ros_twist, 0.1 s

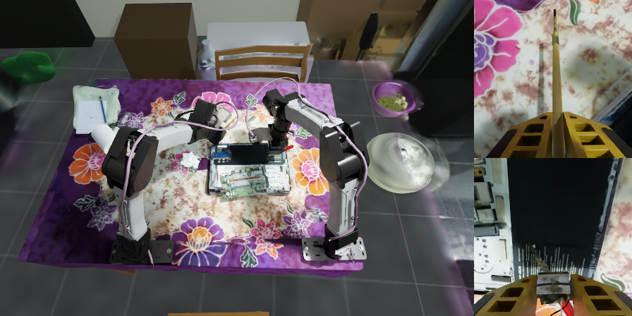R 356 -136 70, -2 11 -99, 100 10 -1, 27. L 438 63 62, 50 -38 -78, -63 -77 -3, 9. Camera -154 -2 896, 49 0 -87, -1 -100 -1

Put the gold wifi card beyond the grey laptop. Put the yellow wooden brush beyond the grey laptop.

right_twist: {linear: {x: 0.121, y: -0.045, z: -0.016}, angular: {x: 0.00, y: -0.01, z: -0.20}}
right_gripper: {position: 0.015}
left_twist: {linear: {x: 0.126, y: -0.073, z: -0.007}, angular: {x: -0.01, y: 0.02, z: -0.30}}
left_gripper: {position: 0.000}
